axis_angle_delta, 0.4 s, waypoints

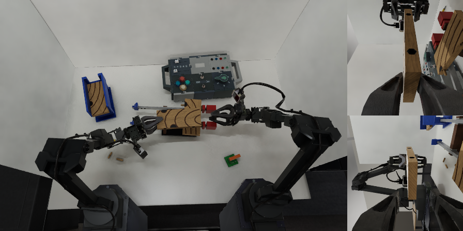R 308 -130 222, 0 100 0, 1 0 -100, 42. L 301 78 221, 36 -93 0, 1 0 -100, 16. Camera -20 32 1017, 39 -1 -92, -4 -100 -1

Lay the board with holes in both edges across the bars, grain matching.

right position: -0.2 6.2 -0.1; rotation: -0.17 0.01 0.98 0.7; gripper: 4.2
left position: 0.0 0.0 0.0; gripper: 0.0
